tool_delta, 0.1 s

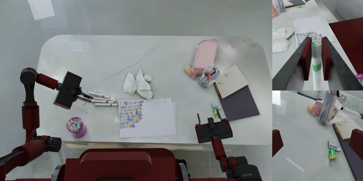R 373 1217 437, -2 36 93, 95 -28 13, 92. L -222 1117 477, 84 51 -20, -25 3 -97, 12. Camera 1319, 0 90 43, 100 0 0

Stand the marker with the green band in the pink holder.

R500500500500500500500 L508526474502519499488
